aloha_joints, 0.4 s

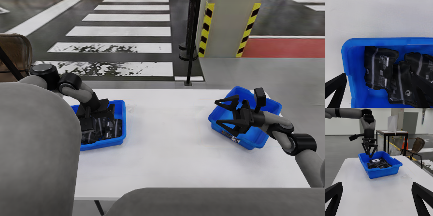R joints 23 40 14 -123 40 1 -78, 430 -129 229, 17 98 8, 99 -17 0, 89. L joints -26 60 -21 -93 -31 -74 -78, 445 290 143, -7 -12 -99, -17 98 -10, 84. Torso joints 656. Base. Camera 64 58 623, 70 0 -72, 0 -100 0
[-0.457, 1.043, -0.363, -1.624, -0.545, -1.284, -1.361, 0.94, 0.404, 0.699, 0.252, -2.155, 0.700, 0.022, -1.353, 0.99, 0.656, 0.000, 0.000, 0.000]

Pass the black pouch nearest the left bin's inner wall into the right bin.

[-0.457, 1.043, -0.363, -1.624, -0.545, -1.284, -1.361, 0.93, 0.404, 0.699, 0.252, -2.155, 0.700, 0.022, -1.353, 0.99, 0.656, 0.020, 0.000, 0.000]
